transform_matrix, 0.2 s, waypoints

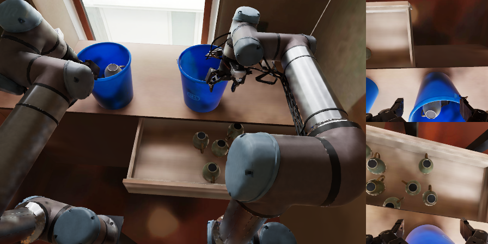R 535 -139 279, -8 10 -99, -19 98 11, 88. L 450 361 398, 38 -2 -93, 3 100 -1, 88. Camera -92 -13 946, 57 2 -82, 7 -100 2
right matrix: -0.979 -0.186 -0.085 0.535 -0.194 0.976 0.100 -0.139 0.064 0.114 -0.991 0.279; gripper: 0.088
left matrix: -0.925 0.030 0.379 0.450 0.026 1.000 -0.017 0.361 -0.380 -0.006 -0.925 0.398; gripper: 0.088

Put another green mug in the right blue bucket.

right matrix: -0.972 -0.224 -0.067 0.477 -0.229 0.971 0.072 -0.173 0.049 0.086 -0.995 0.199
left matrix: -0.881 -0.004 0.474 0.370 -0.011 1.000 -0.013 0.358 -0.474 -0.017 -0.880 0.422
